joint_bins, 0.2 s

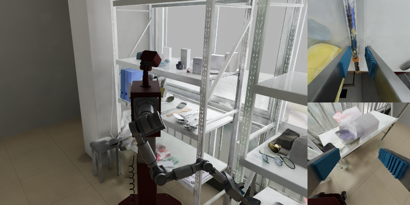R joints 113 -87 73 76 -7 -53 -159, 516 -390 -106, 74 -3 -67, -3 -100 2, 74. L joints 25 17 -43 -33 -68 115 6, 91 777 26, -30 -22 -93, 60 -80 0, 26. Torso joints 206. Base. Head 50 46. Camera -24 -1387 825, 4 94 -34, 100 -4 0

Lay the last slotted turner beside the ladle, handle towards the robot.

128 128 128 128 128 128 128 255 128 128 128 128 128 128 128 86 128 128 128 128 128 128
